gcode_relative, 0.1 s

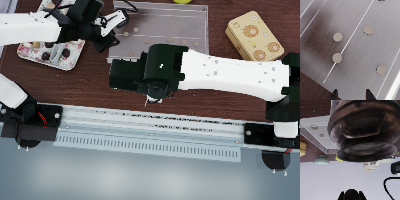R 147 -9 207, 71 -4 -70, 8 100 3, 17. L 281 156 57, 35 -47 -81, -84 -55 -4, 34. Camera -166 5 817, 30 1 -95, 9 -100 2

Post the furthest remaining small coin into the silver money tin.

T1 G91 G1 X-1.7 Y0.9 Z-3.9 A-0.1 B0.0 C0.2 S12.3
T2 G91 G1 X8.8 Y-6.1 Z-5.8 A-0.1 B-0.1 C0.1 S35.3
